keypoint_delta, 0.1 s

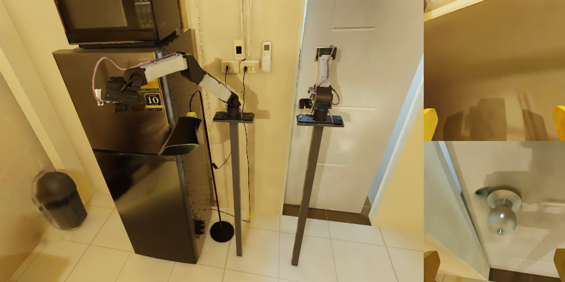R 560 786 1489, 7 50 86, 100 1 -9, 93. L -454 423 1029, -64 22 73, 5 -94 33, 94. Camera 1919, -5 56 83, 100 9 0

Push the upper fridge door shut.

done
